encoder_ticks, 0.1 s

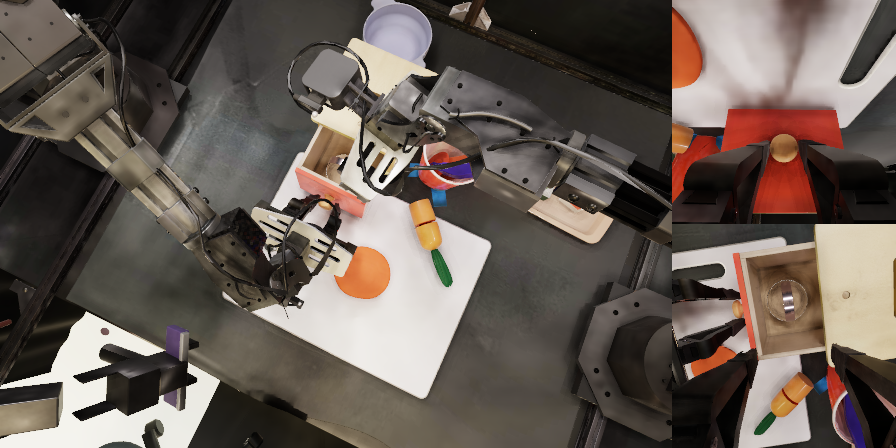R joints -8 19 -12 0 65 0, 61 39 170, 4 29 -96, 99 -12 1, 57. L joints -22 27 11 41 76 50, -1 73 57, 67 0 -74, 0 100 0, 24. Camera -137 -9 707, 18 8 -98, 43 -90 0
1956,2266,1915,2052,2793,2047,57,1801,2357,2170,2510,2909,2615,24

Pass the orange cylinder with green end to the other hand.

1985,2190,2053,2006,2719,2165,58,1801,2357,2170,2510,2909,2615,0
